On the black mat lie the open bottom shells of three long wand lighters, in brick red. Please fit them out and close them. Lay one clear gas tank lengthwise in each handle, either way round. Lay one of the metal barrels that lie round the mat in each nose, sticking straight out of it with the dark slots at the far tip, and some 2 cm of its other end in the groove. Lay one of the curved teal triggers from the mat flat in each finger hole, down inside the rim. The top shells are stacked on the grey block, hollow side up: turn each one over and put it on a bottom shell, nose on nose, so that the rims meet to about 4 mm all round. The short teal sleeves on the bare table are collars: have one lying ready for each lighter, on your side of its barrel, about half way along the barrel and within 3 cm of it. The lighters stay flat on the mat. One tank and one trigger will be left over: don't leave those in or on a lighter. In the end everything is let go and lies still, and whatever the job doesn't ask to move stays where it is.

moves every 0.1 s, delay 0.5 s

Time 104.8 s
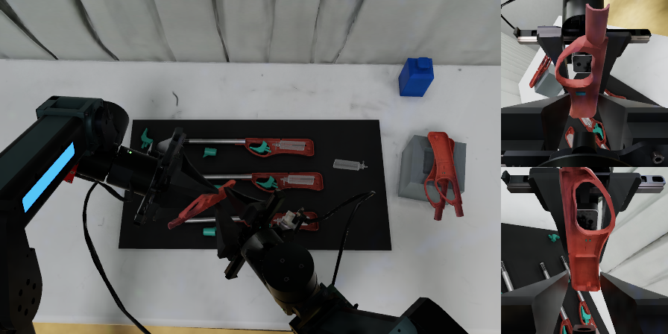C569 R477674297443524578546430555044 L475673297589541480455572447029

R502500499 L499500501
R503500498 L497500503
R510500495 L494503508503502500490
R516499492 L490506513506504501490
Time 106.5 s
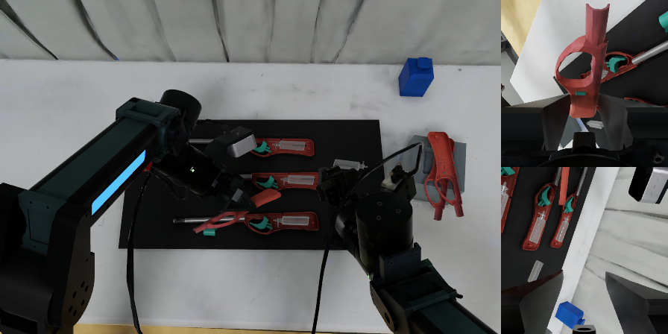C569 R519676303473559576462421547046 L491692299566571476454564562029

R556511517481469471500 L512514507516510499490
R553514514481469478500 L505507506507504499490
R548516512482471482500 L502502503503501499490
R530517506487479490500 L502499502
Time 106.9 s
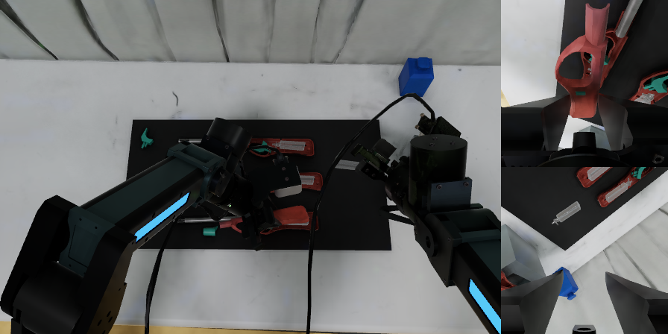C569 R542678311489577563419457539046 L502703297557582491485520597029

R515515501492487495500 L502499501
R504509499496493498500 L502499501
R499503501499497500500 L501499501
hold
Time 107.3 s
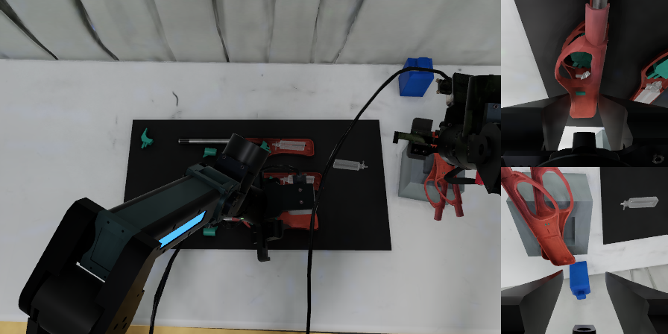C569 R565681320499590543401493512046 L506708297556583500498502600029

hold
hold
hold
hold
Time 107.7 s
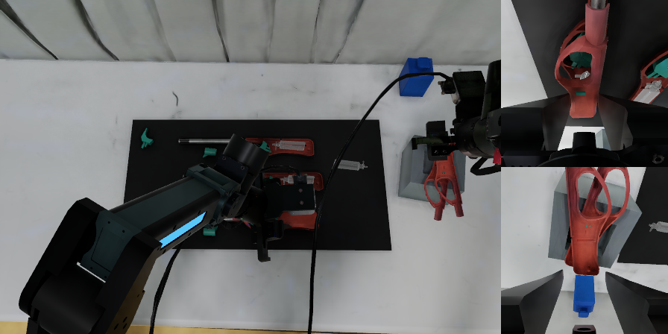C569 R571685321500594534400501497046 L506709298557582500498501600029

hold
hold
hold
R500507500 L501502500
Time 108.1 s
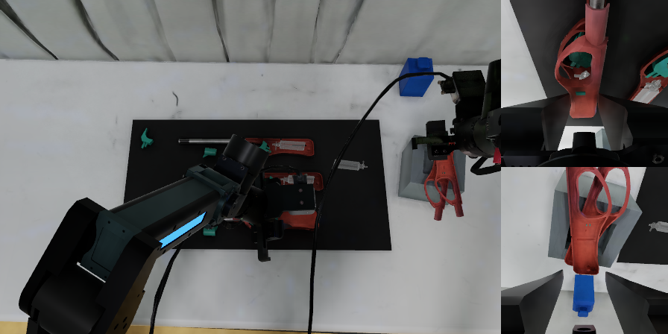C569 R571685321499594534400501497046 L506709298557582501498500600029

R500513500 L500506501
R500516500 L500508500
R501515501 L500510499
R500510501 L500507499
R500505501 L500505499
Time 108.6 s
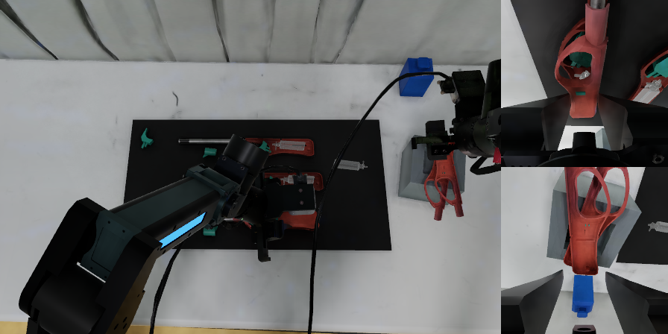C569 R571685321499594534400500497046 L506708298557582500498501600029

L500504499
L500504499
L500503499
L500502499
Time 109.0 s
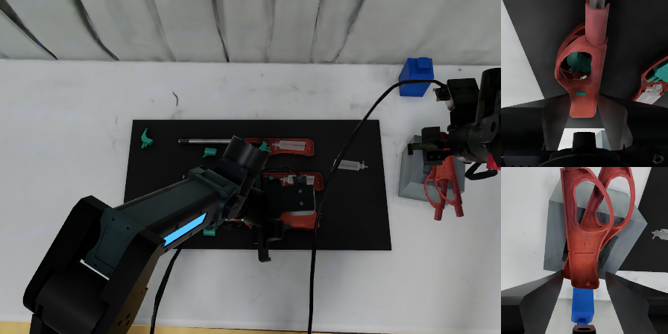C569 R571690321499594533400500497046 L507710298558582501498500600029

L500502499
hold
hold
hold
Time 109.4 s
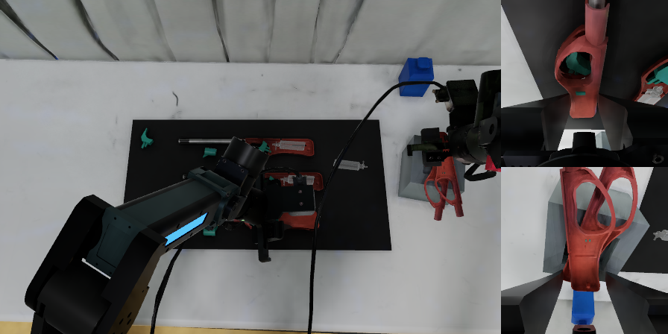C569 R571691321499594534400500497046 L507711298558582501498500600029

R500501500500500500473 L500501500500500500514
R500501500500500500473 L500501500500500500509
R500500500500500500485 L499501499500500500505
R500500500500500500490
R500500500500500500490
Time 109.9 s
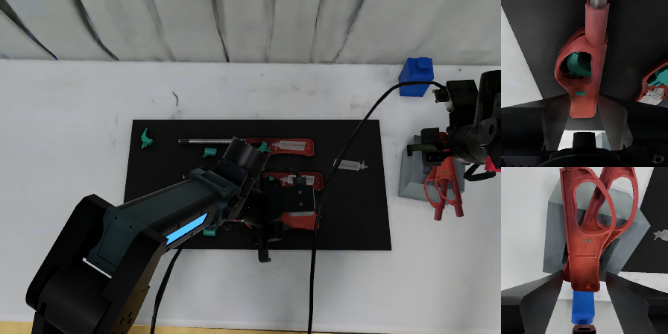C569 R571691321499594534400500497046 L507711298557582501498500600029

R500500500500500500490 L500498502
R500498500 L500496501
R500497500 L500495501
R498489499 L499487501
